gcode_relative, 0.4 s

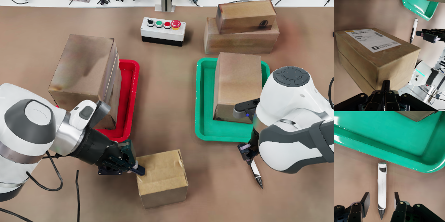R 284 -268 53, -14 -5 -99, 28 -96 1, 43. L 206 67 183, -21 -75 -63, 26 -66 70, 0. Camera -8 -3 860, 49 0 -87, 0 -100 0

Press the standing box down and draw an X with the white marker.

T1 G91 G1 X-4.3 Y-1.4 Z-11.8 A0.4 B-0.2 C-0.6 S42.4
T2 G91 G1 X0.0 Y0.0 Z0.0 A0.0 B0.0 C0.0 S0.6
